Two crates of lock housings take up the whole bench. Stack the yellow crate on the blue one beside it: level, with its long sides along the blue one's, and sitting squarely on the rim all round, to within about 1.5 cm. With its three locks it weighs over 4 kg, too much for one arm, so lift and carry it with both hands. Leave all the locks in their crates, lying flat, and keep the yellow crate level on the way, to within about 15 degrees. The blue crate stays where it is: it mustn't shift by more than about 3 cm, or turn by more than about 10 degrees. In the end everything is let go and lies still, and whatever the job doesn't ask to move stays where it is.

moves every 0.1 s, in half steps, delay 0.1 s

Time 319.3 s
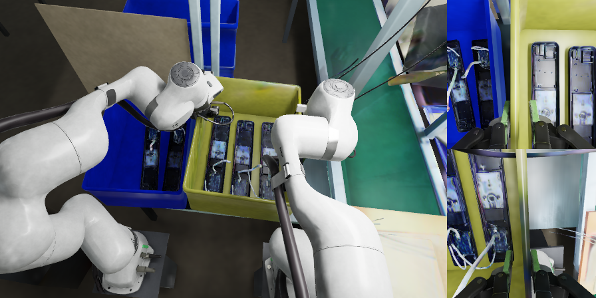C561 R563699351499600501599501488022e554637231 L483700391504594533600498494023e401622281

R436376500495484495490 L416384458511498501490
R419392505495488495490 L405398478509502502490
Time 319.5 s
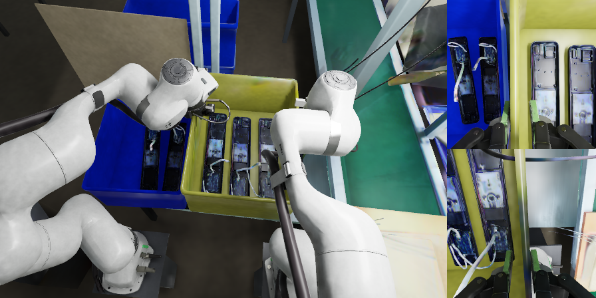C561 R561692351499600501600501492022e555636232 L478693387503594533600497497023e397624276

R403410509495492495490 L398414496509506504490
R402434512495498497490 L401434510509510504490
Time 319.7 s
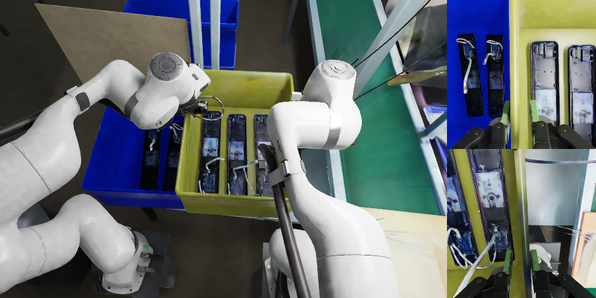C561 R556685352500600501600500494022e555636233 L473687385503594534600497500023e393626271

R394456514 L397454525508514506490
R391468517496504499490 L397466533508516506490
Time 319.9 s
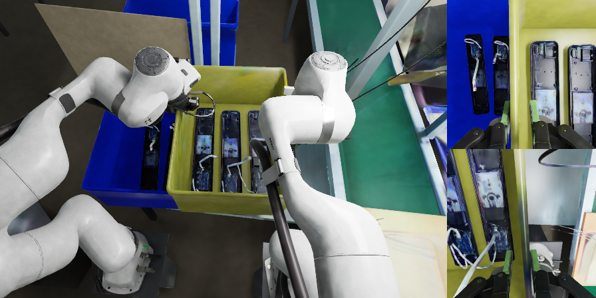C561 R550682353500600501600500495022e555634234 L466684386503594534600496500023e391627268

R385476520495504497490 L394474538508516506490
R409480514495504497490 L417478532510514506490
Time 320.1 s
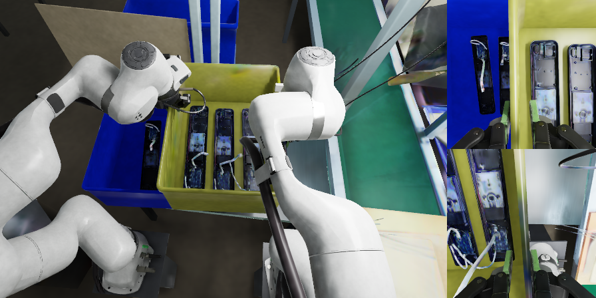C561 R543681354500600501600500494022e555633236 L460683388504594533600496499023e390628267

R408484520 L414482535510514506490
R407486523 L413484538512514505490
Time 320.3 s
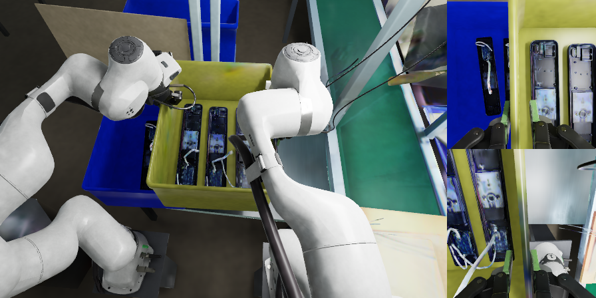C561 R538680355501600501600499493022e554632238 L455683390504595532600496498023e389629266

R396488530 L405486546512514505490
R410490526 L416484541512514505490
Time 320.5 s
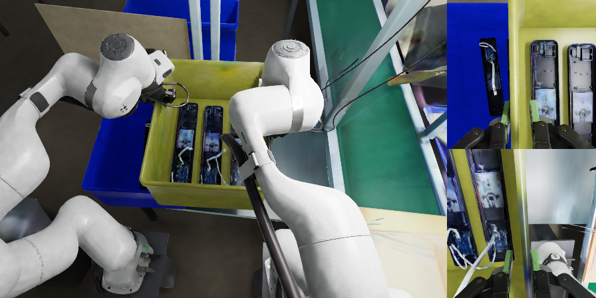C561 R532680357501600500600499493022e554631241 L449683392505595532600496497023e388629266

R407492533 L411486546514512507490
R406494537498502501490 L410486551514512507490
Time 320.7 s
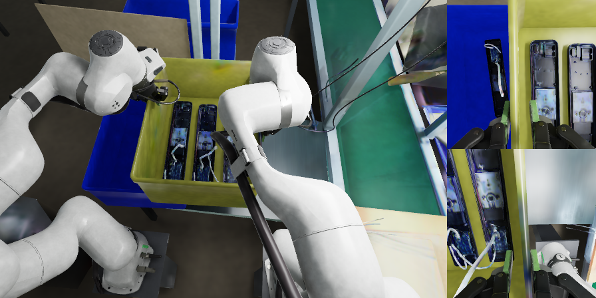C561 R526681359501600500600499493022e554629244 L443683394504595531600496497023e387629266

R399494541 L406486558514512507490
R414492535 L421486552514512507490
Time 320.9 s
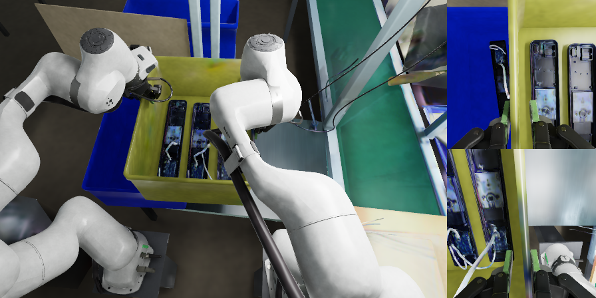C561 R521681362501600500600499493022e553628248 L438684396505595532600496498023e387630265

R410492536 L417484553514512507490
R408492535 L415484554514514507490
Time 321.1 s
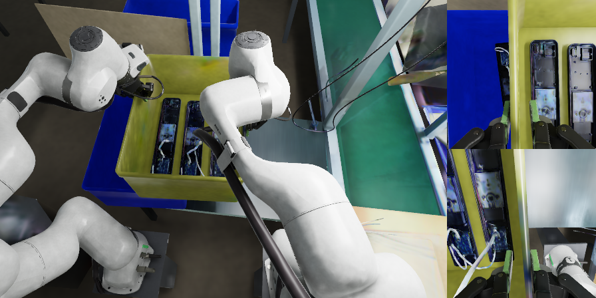C561 R515682364501600500600499493022e553626252 L432685398504595532600496498023e387630265

R403490538 L410482557512514507490
R417488532 L425480551512514507490
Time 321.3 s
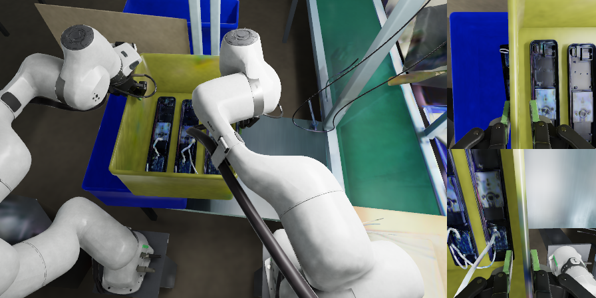C561 R509682366501600500600499493022e553625256 L426685400505595532600496498023e386630265

R414488527 L422478548512514507490
R411486524 L419478544512514507490
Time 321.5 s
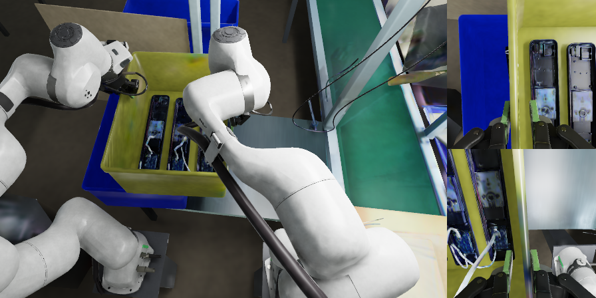C561 R502683369500600499600500493022e552624261 L419685403505595532600496498023e386630266

R400484522 L410480544512514507490
R415484516 L424480541512514507490
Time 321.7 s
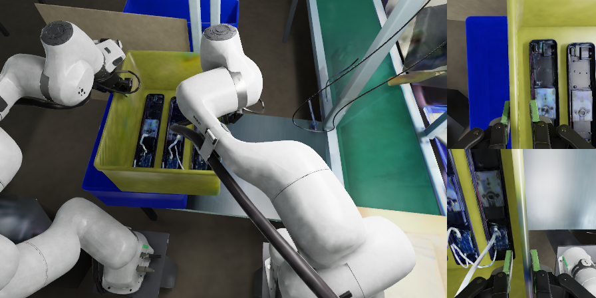C561 R498683370500600499600500492022e552623264 L414685404505595532600495497023e386630266

R411486515 L419480536512512507490
R408488512 L416480535513512509490
